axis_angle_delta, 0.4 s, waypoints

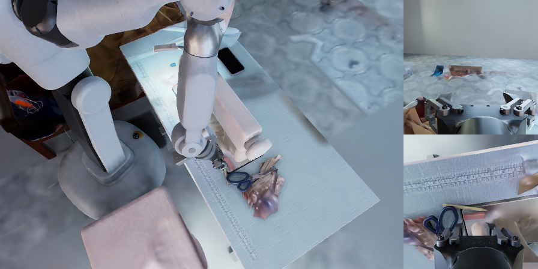R 153 -605 66, 37 -19 -91, 49 87 2, 43. L 536 218 202, 95 -14 -29, -15 -99 -1, 102. Camera -165 -776 945, 35 31 -89, 65 -76 -1

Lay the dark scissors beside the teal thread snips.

right position: 1.3 -9.4 -1.1; rotation: -0.27 -0.94 -0.21 7.1; gripper: 4.4
